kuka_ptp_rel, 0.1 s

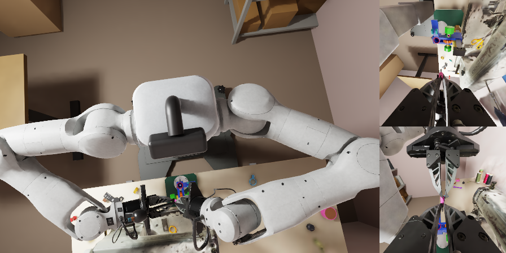R joints -59 1 39 -131 65 3 48, 240 -56 275, -4 94 -35, 99 0 -11, 8. L joints -28 -40 20 -131 85 -43 21, 241 -40 289, -10 -59 -80, 99 -1 -11, 8. Camera 113 18 1047, -16 2 -99, 14 99 0

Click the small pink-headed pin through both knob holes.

R: PTP_REL {A1 0.00, A2 -0.01, A3 0.00, A4 0.00, A5 0.04, A6 -0.01, A7 -0.05}
R: GRIP(0.0)
L: PTP_REL {A1 0.00, A2 -0.02, A3 0.03, A4 0.14, A5 0.14, A6 0.03, A7 0.27}
L: GRIP(0.0)
